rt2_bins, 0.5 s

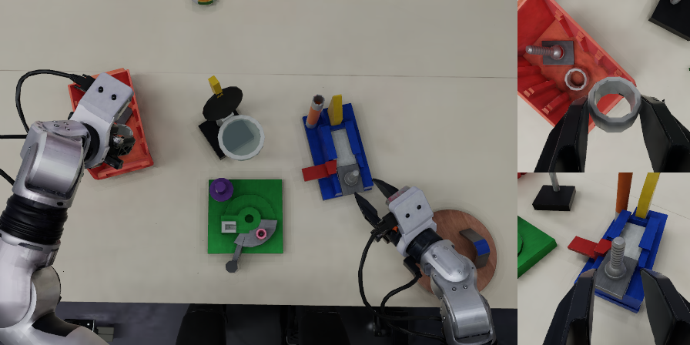R 287 -132 86, 72 55 -42, 60 -80 -2, 32. L 353 241 134, 35 -19 -92, -48 -88 0, 34. Camera 146 33 851, 21 0 -98, 2 -100 0

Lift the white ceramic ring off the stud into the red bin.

0 129 129 128 128 127 128 155 132 134 74 133 148 162 186
